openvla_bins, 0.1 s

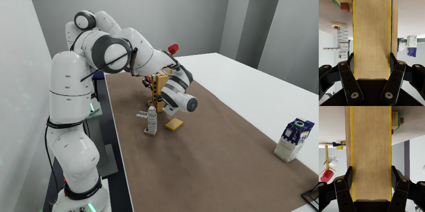R 20 -65 1097, -38 -17 91, -92 18 -35, 64. L -20 -121 1170, 38 74 -55, 92 -21 35, 64. Camera 647, 0 -85 -53

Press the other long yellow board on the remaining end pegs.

127 128 128 126 126 130 70 128 128 128 128 129 126 69
